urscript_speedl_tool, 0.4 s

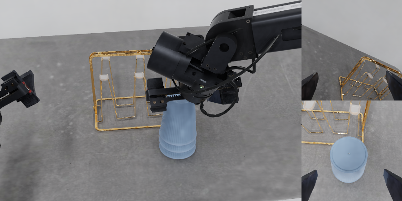R 71 436 572, -8 78 62, 99 -2 15, 88. L -247 373 529, 15 8 99, 84 -54 -9, 88. Camera 598, 0 61 80, 100 0 0

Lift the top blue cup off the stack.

speedl(in_tool([0.005, -0.004, 0.055, 0.00, 0.00, 0.00]), a=5) # right
rq_move(0) # right
speedl(in_tool([0.000, 0.000, 0.000, 0.00, 0.00, 0.00]), a=5) # left
rq_move(0) # left
